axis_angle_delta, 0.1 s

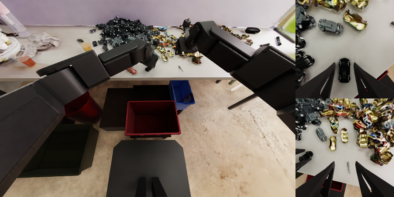R 701 -168 93, 48 13 -87, 24 -97 -1, 54. L 679 -2 22, 38 -29 -88, -61 -79 -1, 46. Base. Camera 217 27 424, 49 -2 -87, 0 -100 2

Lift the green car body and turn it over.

right position: 0.0 -0.1 -0.1; rotation: -0.01 0.17 -0.99 0.9; gripper: 5.5
left position: -0.7 -0.7 2.0; rotation: -0.39 -0.09 -0.92 1.5; gripper: 4.8
base: 0.0 0.0 0.0
